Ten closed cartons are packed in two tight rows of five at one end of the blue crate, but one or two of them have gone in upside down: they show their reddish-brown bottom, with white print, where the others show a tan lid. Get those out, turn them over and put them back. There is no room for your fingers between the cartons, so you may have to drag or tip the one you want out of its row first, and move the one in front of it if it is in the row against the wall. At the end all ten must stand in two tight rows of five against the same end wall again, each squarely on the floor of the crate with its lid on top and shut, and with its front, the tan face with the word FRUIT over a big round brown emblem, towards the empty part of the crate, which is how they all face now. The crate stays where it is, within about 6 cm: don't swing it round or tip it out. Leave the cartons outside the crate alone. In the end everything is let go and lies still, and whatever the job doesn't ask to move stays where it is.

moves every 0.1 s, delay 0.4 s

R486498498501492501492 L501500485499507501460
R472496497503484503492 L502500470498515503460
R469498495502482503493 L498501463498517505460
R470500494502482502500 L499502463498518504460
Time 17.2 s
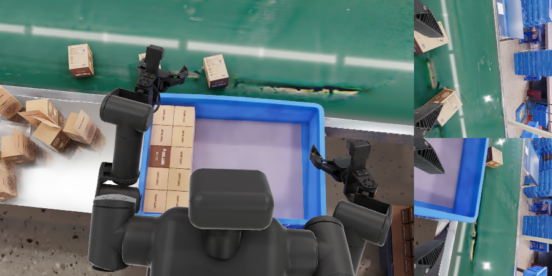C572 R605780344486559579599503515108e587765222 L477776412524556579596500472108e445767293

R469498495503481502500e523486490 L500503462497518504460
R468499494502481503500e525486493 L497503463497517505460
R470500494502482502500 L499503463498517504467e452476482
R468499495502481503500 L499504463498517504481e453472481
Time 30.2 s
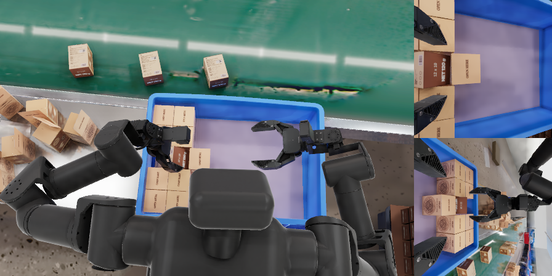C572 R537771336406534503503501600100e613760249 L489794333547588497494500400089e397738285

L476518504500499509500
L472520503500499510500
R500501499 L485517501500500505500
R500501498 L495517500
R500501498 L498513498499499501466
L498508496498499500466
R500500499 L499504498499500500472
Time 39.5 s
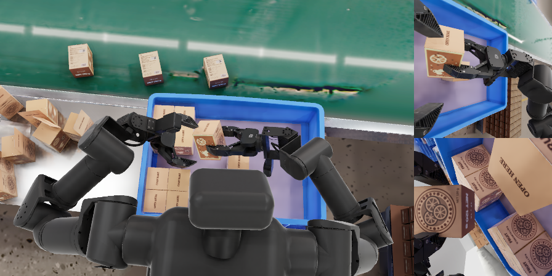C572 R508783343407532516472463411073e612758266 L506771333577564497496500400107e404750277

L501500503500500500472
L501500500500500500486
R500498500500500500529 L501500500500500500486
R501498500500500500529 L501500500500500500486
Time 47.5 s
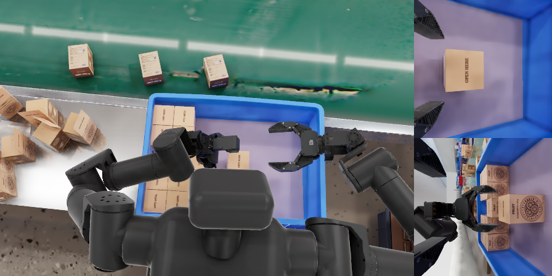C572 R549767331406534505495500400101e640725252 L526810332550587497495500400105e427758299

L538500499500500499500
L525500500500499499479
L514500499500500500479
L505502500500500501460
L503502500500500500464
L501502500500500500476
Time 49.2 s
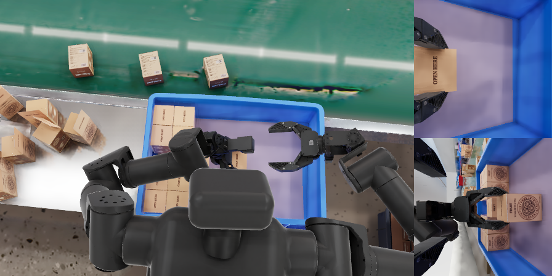C572 R549767331406534505495500400101e640725252 L535810332550587499496501400071e435760302

L479500500e484498487
L481499498e485498486
L479501498
L488500498
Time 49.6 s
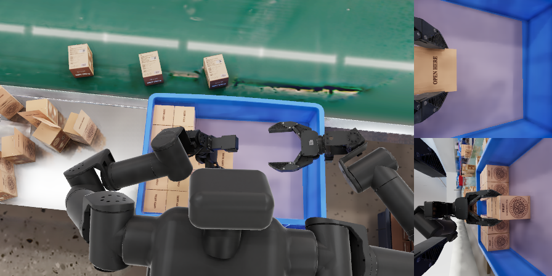C572 R549767331406534505495500400101e640725252 L524810333550587498495501400071e425757298

L491500498
L491499498
L489500499
L491500499
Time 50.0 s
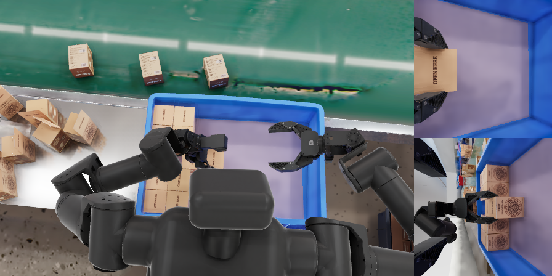C572 R549767331406534505495500400101e640725252 L517810333550587498495501400071e418756294

L492500498
L492500498
L492500498
L494500498
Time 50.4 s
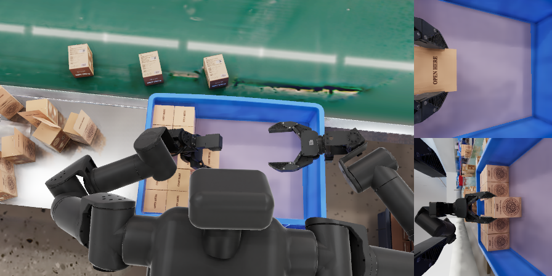C572 R549767331406534505495500400101e640725252 L514810333550586498494501400071e415755292

L497500498
L499500498
L500500498
hold
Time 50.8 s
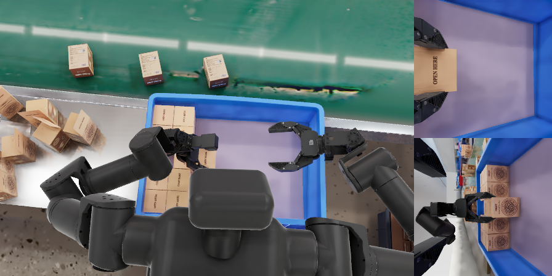C572 R549767331406534505495500400101e640725252 L511810333550586498495501400071e413753291

hold
hold
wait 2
L497499499
L494498499
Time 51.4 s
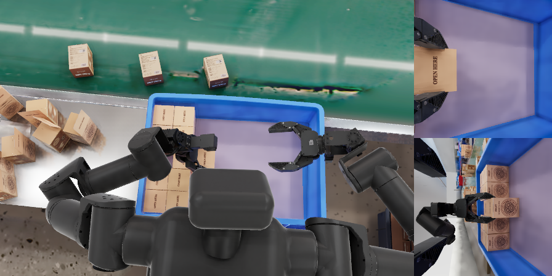C572 R549767331406534505495500400101e640725252 L510810333550586497494500400071e412753290

L495499499
L495500500
L494500500
L493500501
L493500501
L493500501
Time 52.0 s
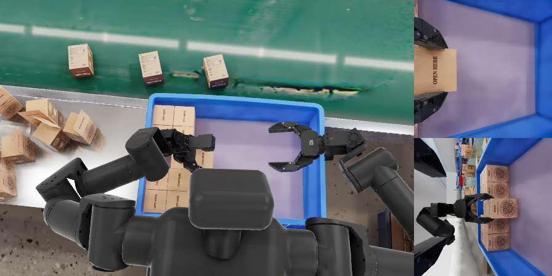C572 R549767331406534505495500400101e640725252 L509809332550586497494500400071e411752289

L494500501
L494500500
L493500500
L494501501
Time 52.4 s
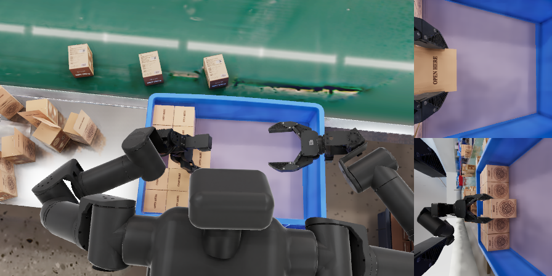C572 R549767331406534505495500400101e640725252 L506809333550586497494500400071e409751288

L497501501
hold
hold
hold
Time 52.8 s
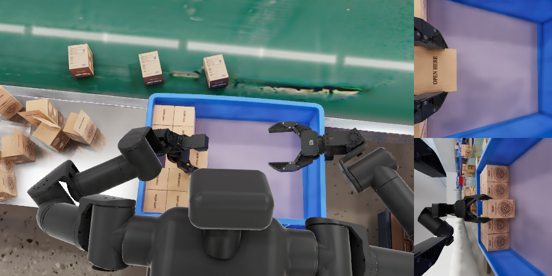C572 R549767331406534505495500400101e640725252 L504809332550586497494500400071e407750287

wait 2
L500500501500500501516
L501500501500500501516
L517496501500500500513
L531493500500500500506
L538491499
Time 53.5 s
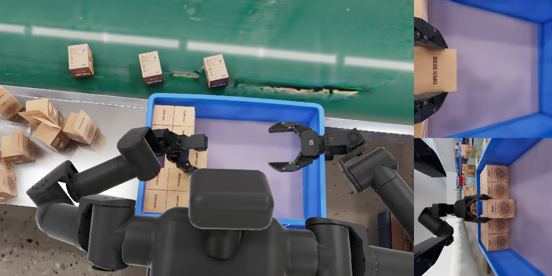C572 R549767331406534505495500400101e640725252 L503809333550586497494500400071e407750287

L525493500501501500460
L511497500501500500460
L501499501500500501461
L498499500500500500480
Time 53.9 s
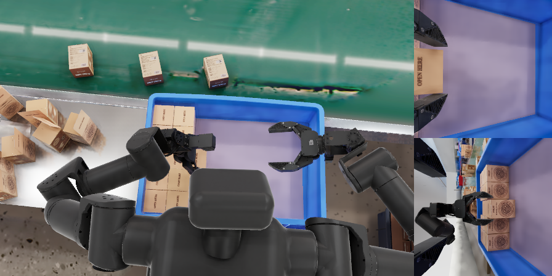C572 R549767331406534505495500400101e640725252 L510808332549587497495499400085e412753291

L489499502500500500492
L480500501
L472500501
L468501501
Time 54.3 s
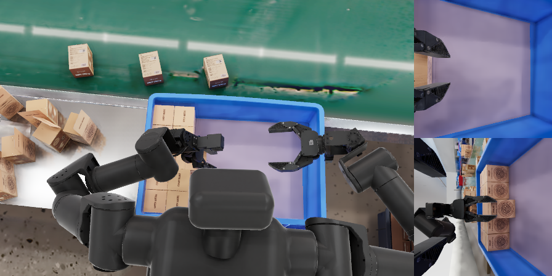C572 R549767331406534505495500400101e640725252 L514807332549587497495500400045e416754293

L470502501
L475502500
L484502499
L491502500
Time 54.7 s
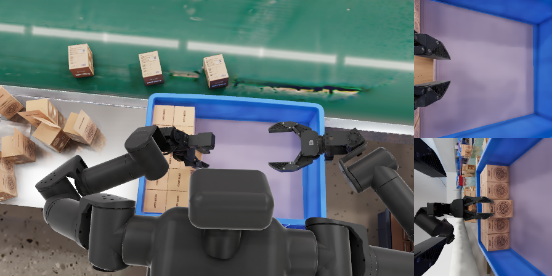C572 R549767331406534505495500400101e640725252 L507806333550587497494500400041e410751290

L500494499
L504487499
L503471501501500500540
L500458501501501499540
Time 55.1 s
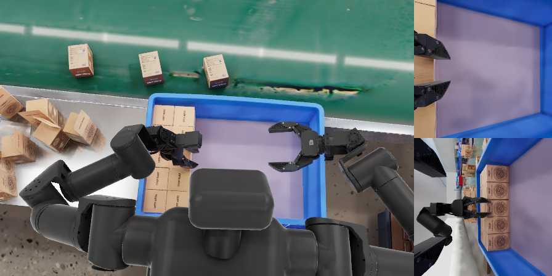C572 R549767331406534505495500400101e640725252 L499807334550587497495500400041e404747286

L488456503501501500540
L479459505502500500540
L473461505502500500529
L471464502501500500518
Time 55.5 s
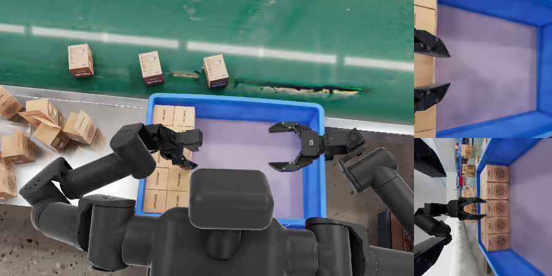C572 R549767331406534505495500400101e640725252 L499800333549587496495499400058e404746288

L470465502501499500507
L471465502
L482480501
L494494501
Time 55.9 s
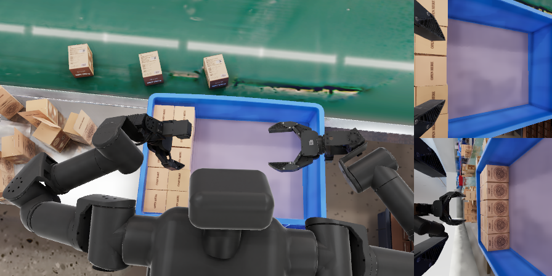C572 R549767331406534505495500400101e640725252 L490783334549587497494499400104e398738288

L500501498
hold
hold
hold
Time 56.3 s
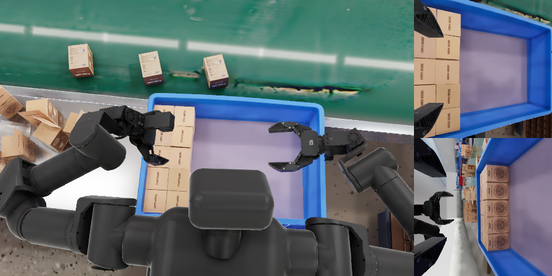C572 R549767331406534505495500400101e640725252 L481773335549587498495501400108e392732283

hold
hold
hold
hold
